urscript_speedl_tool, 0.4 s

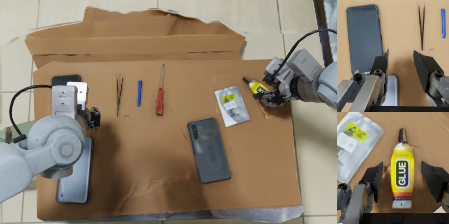R 237 1190 467, -39 87 31, 62 0 78, 49. L -188 1099 379, 2 87 50, 100 0 -5, 31. Camera 1211, 0 95 32, 100 0 0

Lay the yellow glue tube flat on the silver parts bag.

speedl(in_tool([-0.009, -0.002, 0.014, 0.00, 0.00, 0.00]), a=5) # right
rq_move(122) # right
speedl(in_tool([0.000, 0.000, 0.000, 0.00, 0.00, 0.00]), a=5) # left
rq_move(170) # left
